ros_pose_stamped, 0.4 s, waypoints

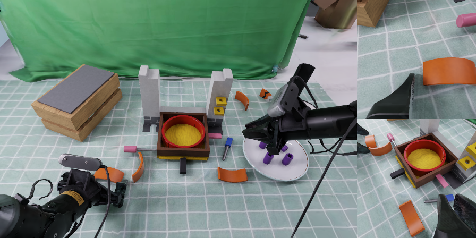R 341 -150 134, 39 67 -63, 86 -51 -1, 15. L 269 202 12, 73 -15 -67, -20 -98 0, 97. Camera 12 29 517, 69 -2 -73, 1 -100 3
right_pose: {position: {x: 0.3413, y: -0.1499, z: 0.1341}, orientation: {x: -0.785, y: -0.446, z: -0.373, w: 0.216}}
right_gripper: {position: 0.0151}
left_pose: {position: {x: 0.2686, y: 0.2022, z: 0.0116}, orientation: {x: 0.909, y: -0.092, z: 0.405, w: 0.043}}
left_gripper: {position: 0.0972}

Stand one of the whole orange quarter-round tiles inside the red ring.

right_pose: {position: {x: 0.3413, y: -0.1497, z: 0.1344}, orientation: {x: -0.784, y: -0.446, z: -0.373, w: 0.217}}
left_pose: {position: {x: 0.2725, y: 0.2002, z: 0.0084}, orientation: {x: 0.907, y: -0.089, z: 0.408, w: 0.049}}
left_gripper: {position: 0.0975}
